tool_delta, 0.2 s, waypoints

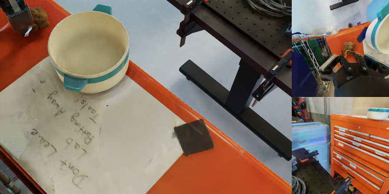R -217 521 424, 0 100 0, 50 0 -87, 43. Camera 874, 0 88 47, 100 0 0

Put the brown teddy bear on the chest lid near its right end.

R500500507500500500459
